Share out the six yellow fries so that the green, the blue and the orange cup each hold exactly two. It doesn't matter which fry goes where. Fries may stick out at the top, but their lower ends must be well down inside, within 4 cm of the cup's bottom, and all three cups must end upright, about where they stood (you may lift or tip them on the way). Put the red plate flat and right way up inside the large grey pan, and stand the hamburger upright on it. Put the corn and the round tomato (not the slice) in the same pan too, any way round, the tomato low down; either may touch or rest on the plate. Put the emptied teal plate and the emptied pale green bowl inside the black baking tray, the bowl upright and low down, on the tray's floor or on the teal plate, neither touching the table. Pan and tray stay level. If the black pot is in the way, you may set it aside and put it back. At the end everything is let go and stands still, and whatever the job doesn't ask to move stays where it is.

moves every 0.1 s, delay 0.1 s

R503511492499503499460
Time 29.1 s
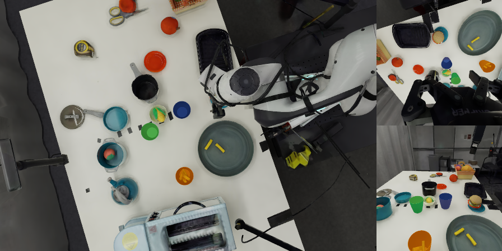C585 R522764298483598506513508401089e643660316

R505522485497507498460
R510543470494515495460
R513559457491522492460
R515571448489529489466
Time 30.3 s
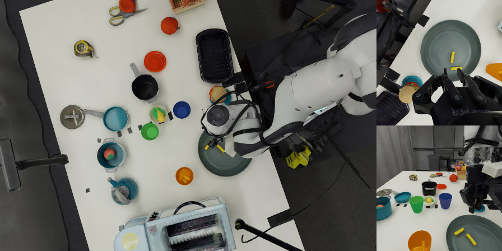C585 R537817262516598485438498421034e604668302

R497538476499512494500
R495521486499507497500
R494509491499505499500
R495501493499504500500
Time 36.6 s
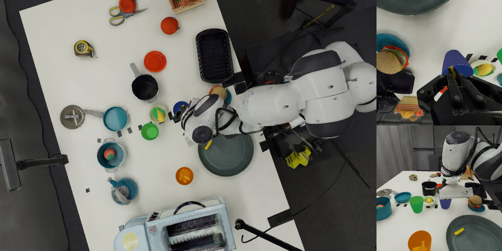C585 R496829297480590538413501450009e585683287

R487498502504499504491
R488494502503499504491
R489494502503499503491
R490494502503500503491
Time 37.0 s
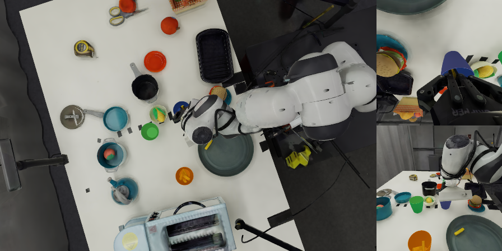C585 R495830297479590539413501450009e584685286

R492496501503500502491
R495498501
R498500501
hold
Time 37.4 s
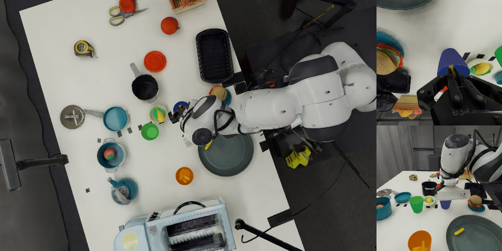C585 R493828297476589540414500450009e584685285

R501500502
R501499502
R501499501
hold
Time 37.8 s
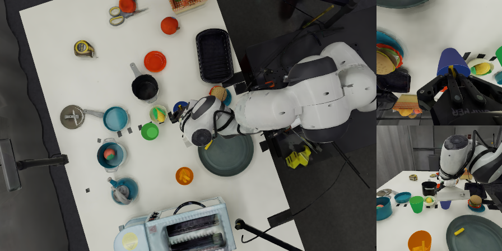C585 R493829298477588541413500450009e584686285

hold
hold
hold
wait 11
R501499500500500500514
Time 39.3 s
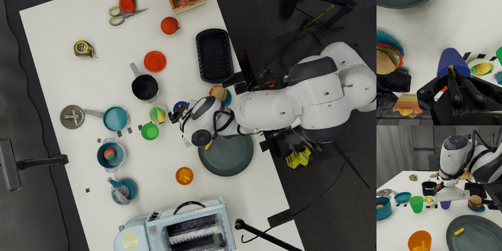C585 R493829298477588541413501450009e584686285

R501498500500500500510
R501498500500500500510
R501498500
R501484499
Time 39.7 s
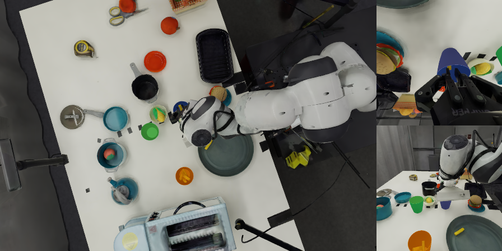C585 R493828298477588541413501450019e585685285

R502471498
R509458489499489495500
R517450480498478489500
R529460469496463483500
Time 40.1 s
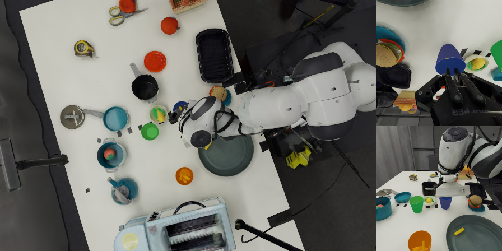C585 R492820295476588541417504444019e588680288

R537473463494452479500
R541488463493445478500
R541499465493441479500
R537506465492439482500
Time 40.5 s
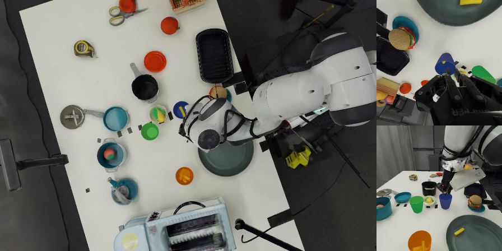C585 R502813283480595526458515411019e595673296

R532509467491440486500
R522508477493455491500
R521509476492454494500
R521509475492452496500
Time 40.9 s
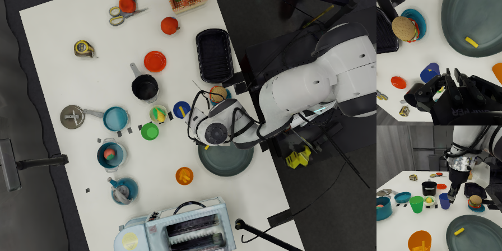C585 R510815275484598512506513401019e597671300

R517508479492461498500
R520509476492457499500
R522511473491453501500
R518509478492462502500
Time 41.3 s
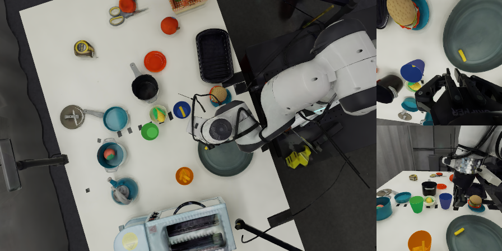C585 R518817265488599497554504416019e597671303

R518512478492465503500
R518516477492465504500
R513521480493474504500
R507525486494484503500
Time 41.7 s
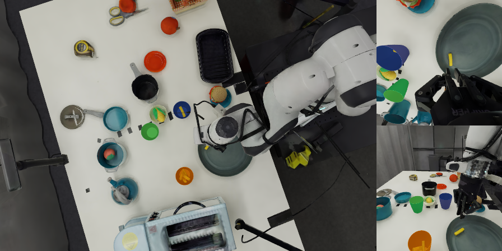C585 R525820258490599487581500441019e595671305

R500520494495493503500
R496514497496497502500
R493509499497499502500
R492505500497500502500
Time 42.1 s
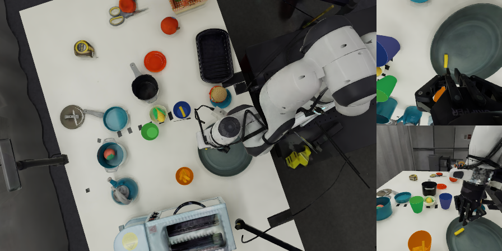C585 R528824257491598485585499447019e592673306

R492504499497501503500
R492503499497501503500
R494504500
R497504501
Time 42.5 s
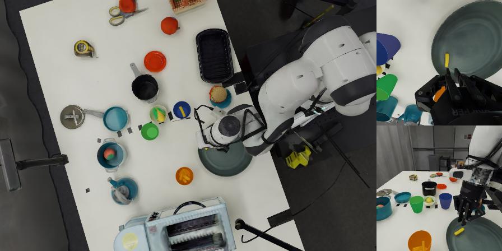C585 R526824256489598483585500447019e591673306

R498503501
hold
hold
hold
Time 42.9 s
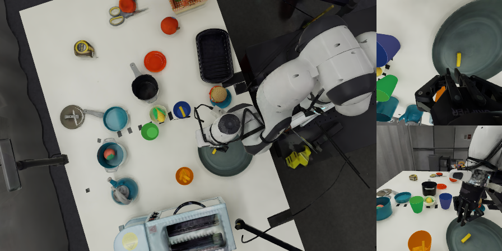C585 R526826257488598482584500446019e590674306

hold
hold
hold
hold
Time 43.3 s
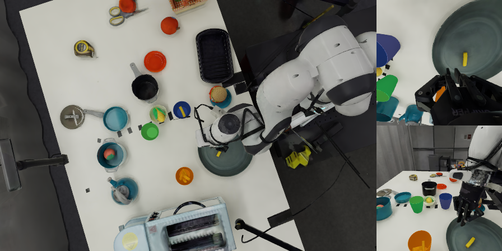C585 R525825257488598482584500446019e590674306

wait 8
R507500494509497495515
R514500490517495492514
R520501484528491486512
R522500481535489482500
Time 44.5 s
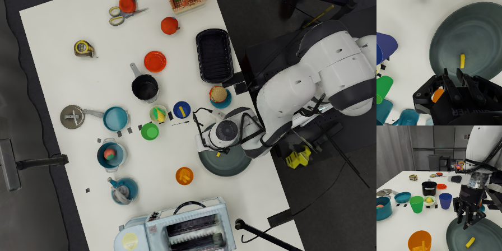C585 R530827254497600493588499452034e591675300

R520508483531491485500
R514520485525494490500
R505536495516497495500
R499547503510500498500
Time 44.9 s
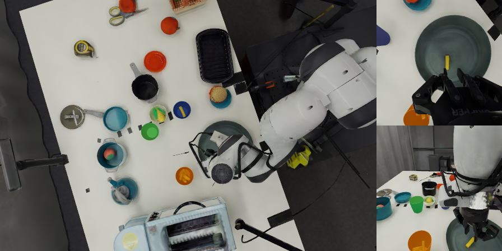C585 R538826246509598517592498460034e592676291

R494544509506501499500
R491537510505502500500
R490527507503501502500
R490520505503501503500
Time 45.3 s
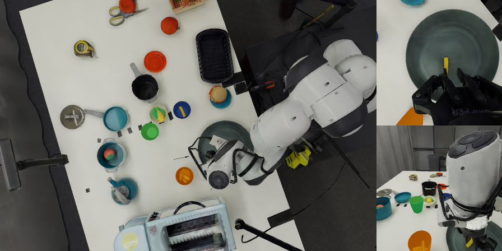C585 R540837247513597522592496461034e586683286

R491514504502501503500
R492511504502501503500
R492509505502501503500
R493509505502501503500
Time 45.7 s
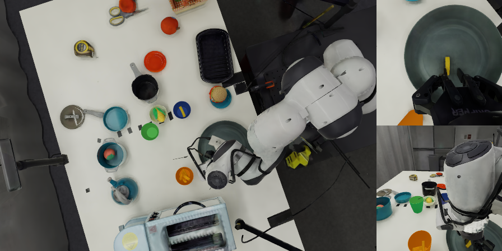C585 R539838246513597522592497461034e584685286

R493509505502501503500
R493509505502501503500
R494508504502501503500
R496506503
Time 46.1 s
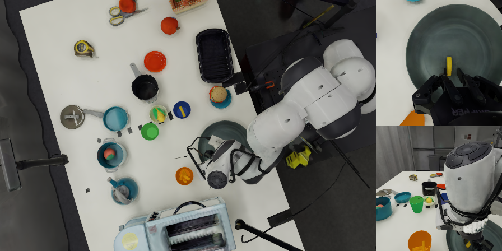C585 R538840247511597523592499460034e584685285

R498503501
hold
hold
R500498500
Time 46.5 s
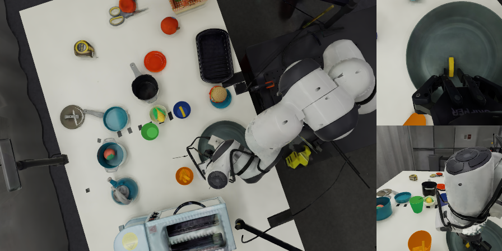C585 R537841247510597524592500460034e583686285

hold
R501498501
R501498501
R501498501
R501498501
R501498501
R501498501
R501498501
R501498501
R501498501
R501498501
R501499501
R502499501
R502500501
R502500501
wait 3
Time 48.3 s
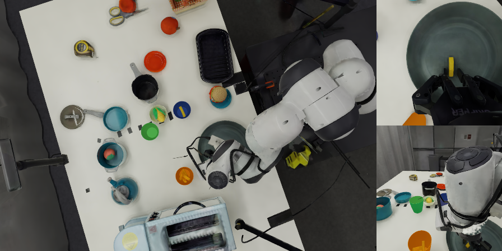C585 R537840247510597524592500460034e584686285

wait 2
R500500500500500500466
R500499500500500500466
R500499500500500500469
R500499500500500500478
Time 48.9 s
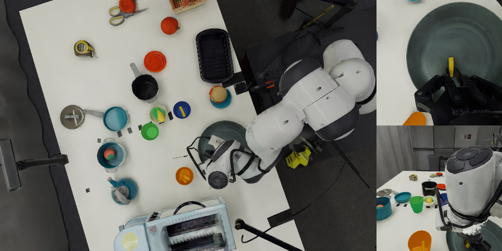C585 R537840247510597524592500460012e584686285

R500490500500500500488
R499481501500500499491
R491465509497499501491
R483451518493499502491
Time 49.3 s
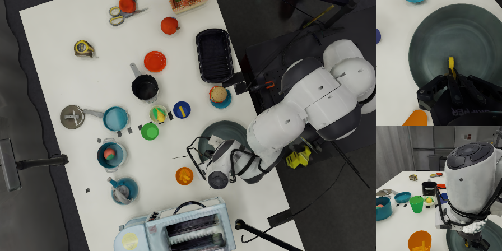C585 R536837248509597524592502460009e586683287

R472445533486499503491
R463443545481499505491
R455448554476498507491
R453454557473497509491
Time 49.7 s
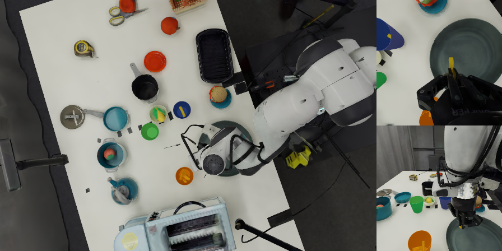C585 R524821258504599509592500460009e592675297

R452459556472496511491
R450461555472496512491
R447465554473496513491
R444467554474496513491
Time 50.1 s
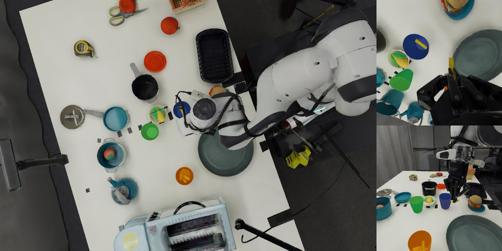C585 R509809276495598481593497462009e597670310

R446479548478497512491
R448490542481497510491
R461514524484497507491
R471535509486497505491
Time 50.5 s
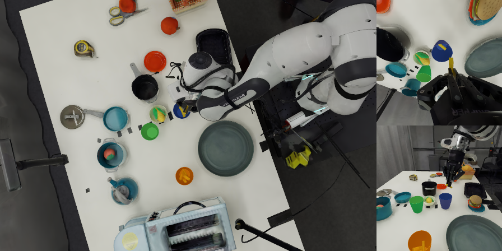C585 R497803293485592465593501464009e596671319

R482549497489498503491
R486554493492499503491
R487550493495500503491
R487545494496500503491
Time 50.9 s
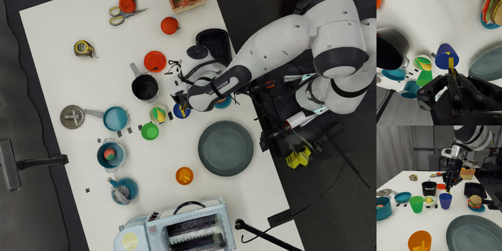C585 R497817293486590459594499466009e587677324

R486536496496501503491
R486530497496501503491
R485519498496502503491
R485511499496502503491
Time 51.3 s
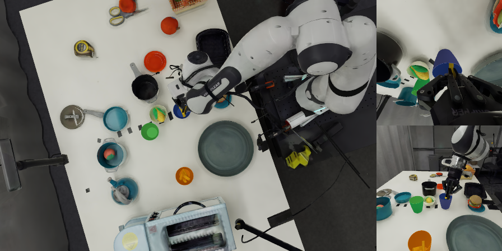C585 R497827292487590458594499467009e581682327

R485505499497502503491
R486502499497501503491
R487502499497501503491
R487502499497501503491
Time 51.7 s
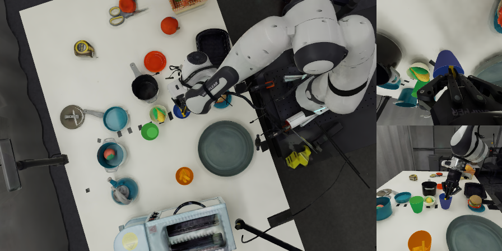C585 R496827292486589458594499467009e580683328

R489503500498501502491
R493504500
R496503500
R499501499
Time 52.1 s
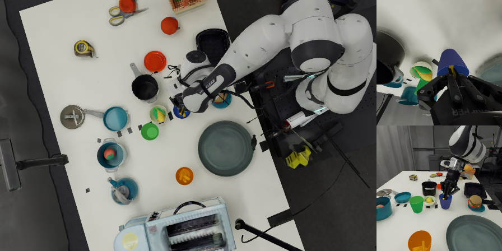C585 R494828292484588456594500466009e579685329

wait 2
R501498500
R501498501
R501499501
R501499501
R501499501
R501499501
R501499501
R501499501
R501499501
R501499501
R502499501
R502499501
R502499501
R502500500
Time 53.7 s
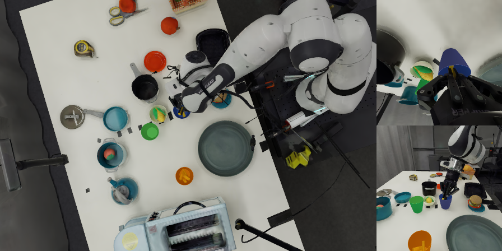C585 R493828292484588456594500466009e578685329

R503500500
R503501500
R503501500
hold
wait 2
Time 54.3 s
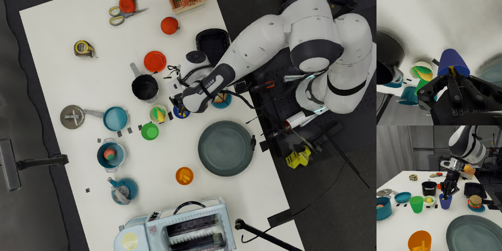C585 R494828292484588456594500466009e579685329

hold
hold
R499500500500500500514
R499499500500500500510
R499499500500500500510
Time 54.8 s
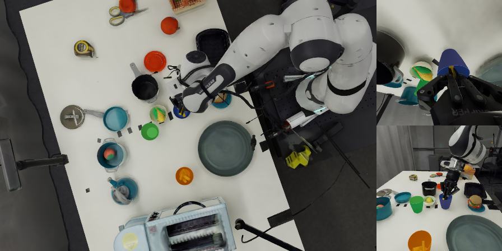C585 R494828292484588456594500466017e579685329

hold
R500486499
R500473499
R502464493497507496500
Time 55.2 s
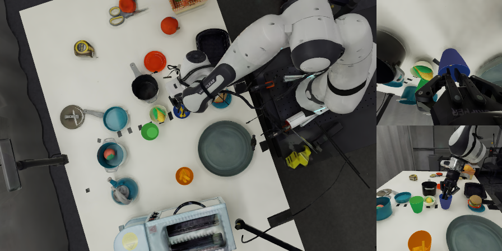C585 R493826292483588456594501466019e580683328

R504459487495513492500
R508463477490527485500
R510469468487538479500
R511479462484546473500
